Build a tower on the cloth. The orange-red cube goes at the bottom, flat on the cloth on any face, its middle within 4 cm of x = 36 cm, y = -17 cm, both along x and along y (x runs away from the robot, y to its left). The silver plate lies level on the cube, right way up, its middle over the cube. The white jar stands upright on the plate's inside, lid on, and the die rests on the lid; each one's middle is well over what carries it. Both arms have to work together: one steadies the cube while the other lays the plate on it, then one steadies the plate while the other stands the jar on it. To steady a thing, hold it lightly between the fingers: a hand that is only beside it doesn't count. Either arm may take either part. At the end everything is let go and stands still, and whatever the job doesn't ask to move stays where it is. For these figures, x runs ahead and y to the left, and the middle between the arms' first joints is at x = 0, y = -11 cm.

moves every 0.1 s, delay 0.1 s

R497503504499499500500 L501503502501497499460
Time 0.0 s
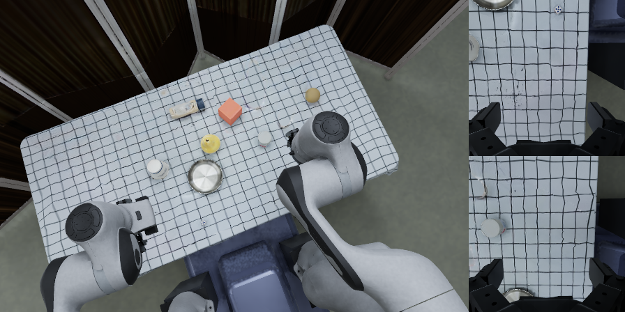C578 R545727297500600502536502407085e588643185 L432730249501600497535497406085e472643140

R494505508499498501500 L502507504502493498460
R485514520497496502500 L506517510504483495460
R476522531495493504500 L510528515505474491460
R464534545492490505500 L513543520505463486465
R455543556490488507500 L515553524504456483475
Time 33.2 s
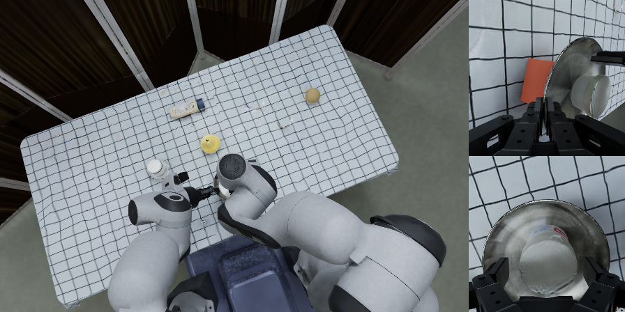C578 R498778287500600501511501401074e563637229 L484781280564573525568432526004e458639200

R505468498
R508454497
R524451503 L500500500500500500520
R538453509 L500500500500500500520
R561465518 L500500500500500500519
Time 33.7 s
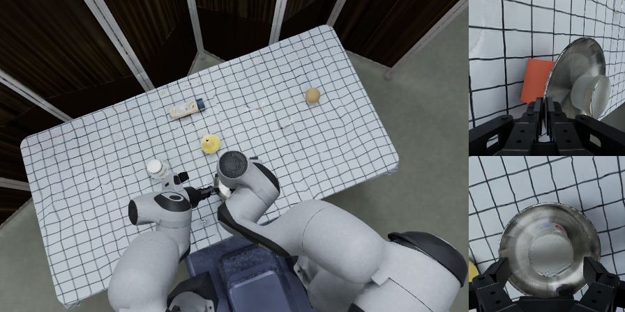C578 R500766288500600502510502401074e570635221 L484781280564573525568432526011e458639200

R579477524 L500500500500500500506
R591486526498498500500 L496495499
R596490526498497500500 L493490497
R592490524498497499500 L485481494500502503500
R587489522498497500500 L479472491500504506500
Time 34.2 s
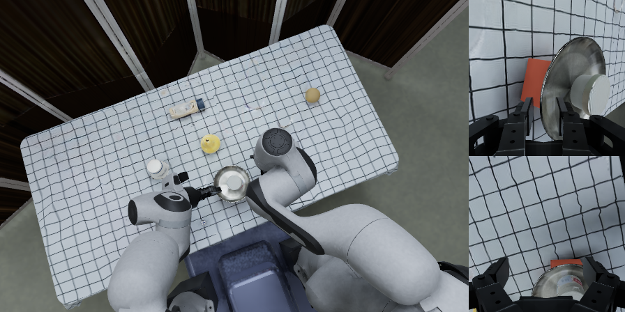C578 R527757299500600502509502400074e582636211 L483780280564573524569432526024e458639199

R573490518499497500500 L477471485500510515500
R562491515499497500500 L479474478500515522500
R544495508499496500500 L484485471500521528512
R531497504499496499500 L489496467500524532512
R518498500498496499500 L494505466498527532511
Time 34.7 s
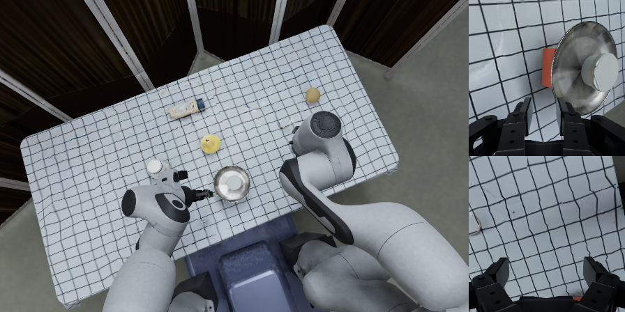C578 R551753308499600502508502400074e586637206 L476774274550586511586449510031e459636189

R511499498498496499500 L496510466496529532500
R508499497498496499500 L496512468494530530500
R507498498498497499500 L494513470492531529500
R507498498498497499500 L493513473490530526500
R507498498499497500500 L493514475488529524500
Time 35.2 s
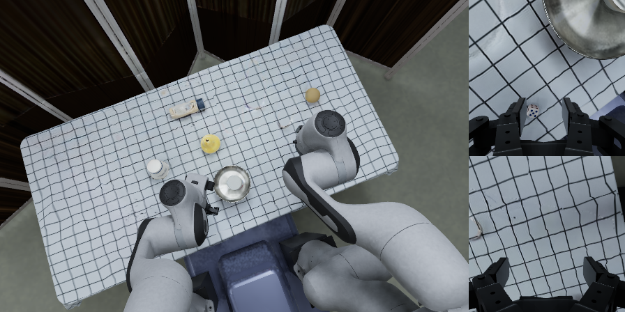C578 R553753308500600502509502400074e587637206 L475779261512599489595485472037e463636184

R506498499 L494518482488524519500
R505498500 L497523490488519515500
R503499499 L500524499492511509500
L502524505495505504500
L502518508
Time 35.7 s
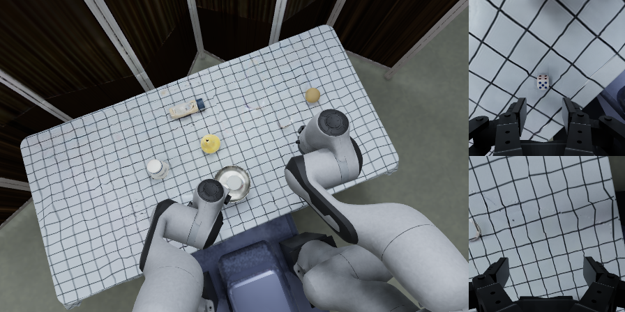C578 R555753308500600501511501401074e587637205 L472785252485596476584500446037e464637189

L502511510
L502506511
L502503511
L502502510502498501500
L502502509
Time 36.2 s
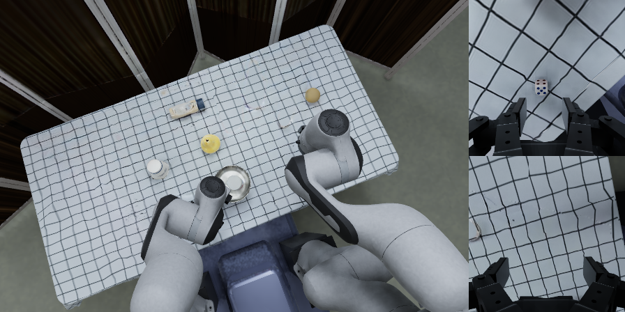C578 R555753308500600501511501401074e587637205 L472788252484595473583498445037e463638195

L502502508
L502503505
L502503502
L501502500
hold
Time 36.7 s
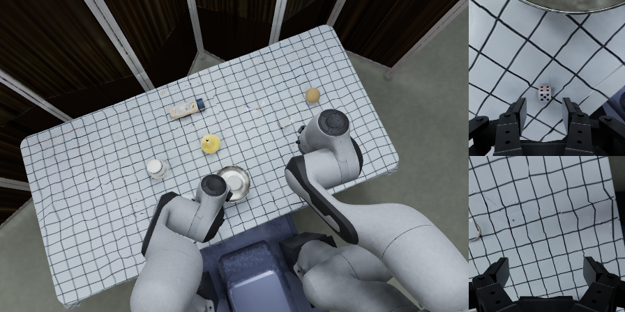C578 R555753308500600501511501401074e587637205 L473788255484595474584500446037e463638196

hold
hold
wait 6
L498505498
L497511496
L496520494
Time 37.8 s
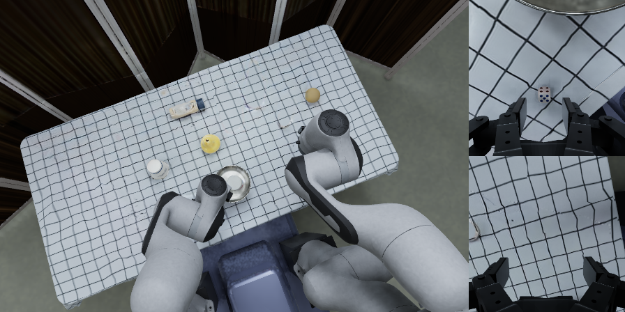C578 R555753307500600501511501401074e587637205 L473789255484595475584500446037e463639197

L495529490
L496529489
L497526489
L497517492
L497510495
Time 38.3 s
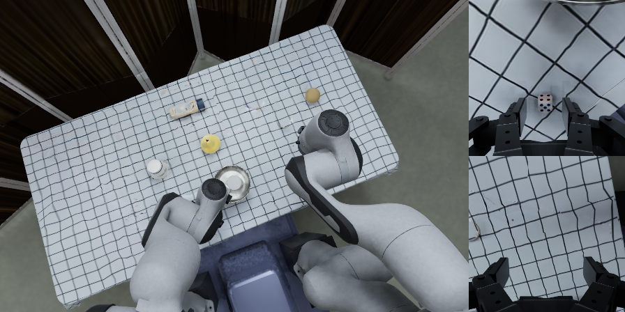C578 R555753307500600501511501401074e587637205 L472795253483595475584500446037e462640203

L497506496
L497504497
L498503497
L498503497
L499503497
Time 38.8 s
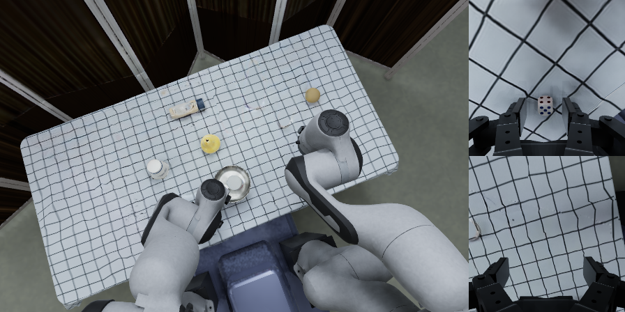C578 R555753307500600501511501401074e587637205 L471797253484595475584500446037e461641204

L500503497
L501502498
hold
hold
hold
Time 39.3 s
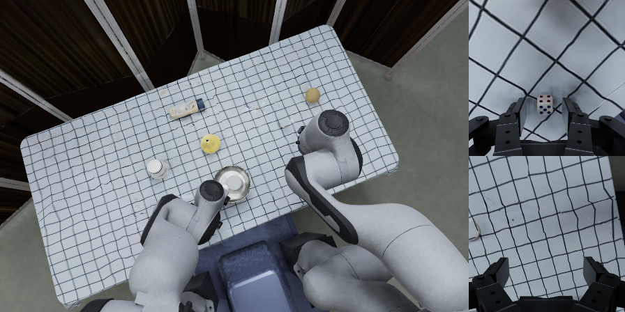C578 R555753307500600501511501401074e587637205 L471798252484595474584499446037e461641205

hold
hold
hold
hold
L500499501501500500464
L500499501501500500464
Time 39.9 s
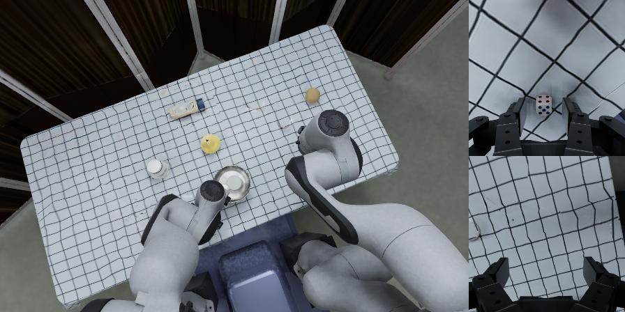C578 R555753307500600501511501401074e587637205 L471798252484595474584499446035e461641205

L500499501500500500467
L500499500500500500482
L500499500500500500486
L500499500500500500486
L500499500500500500486
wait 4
L500493501
L501488502
L503471504
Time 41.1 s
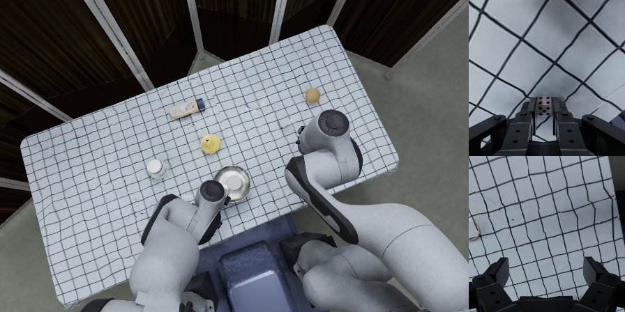C578 R555753307499600501511501401074e587637205 L471797252484596475584500446014e461641204

L506456506
L510434510
L513419514
L522418523
L529424531
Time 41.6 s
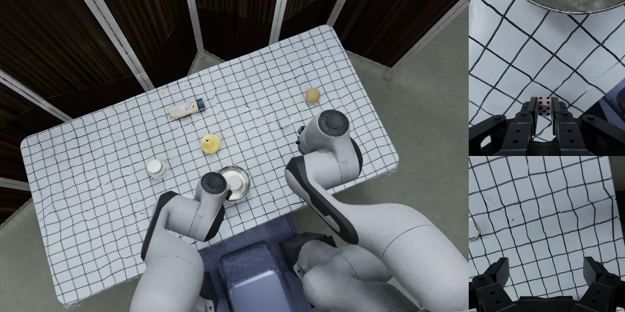C578 R555753307499600501511501401074e587637205 L473781256484595474585501448014e464637192

L542447543500503498490
L552468553498502497490
L557489558496501497490
L559504561495499497490
L550518555494499498490
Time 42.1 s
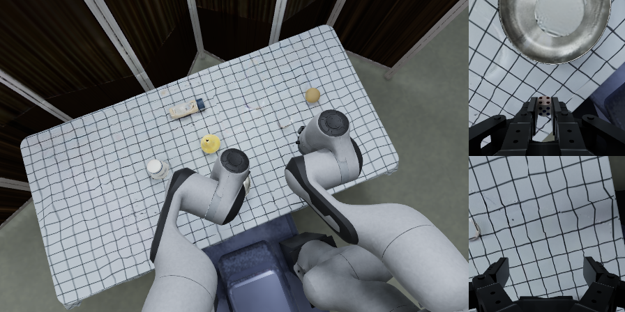C578 R555753307499600501511501401074e587637205 L487760272482596480584504446014e466637188

L541526548494499499490
L527529532495500499490
L516527519495500499490
L508520510497500500490
L504513506
